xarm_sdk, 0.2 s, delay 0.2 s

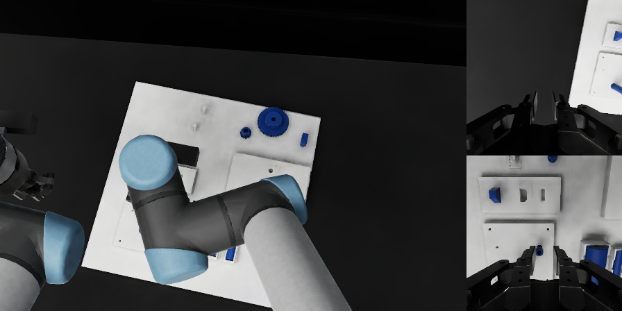R 478 89 61, 0 0 -100, -13 -99 0, 24. L 470 311 165, 0 0 -100, 0 -100 0, 21. Camera 248 -43 1069, 32 2 -95, 8 -100 0
right.set_servo_cartesian([477.8, 89.4, 60.6, 179.9, 0.0, -7.6])
right.set_gripper_position(239)
left.set_servo_cartesian([469.8, 310.7, 164.6, 180.0, -0.2, -0.2])
left.set_gripper_position(207)

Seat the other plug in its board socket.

right.set_servo_cartesian([564.0, -31.0, 74.1, 179.9, -0.2, -8.6])
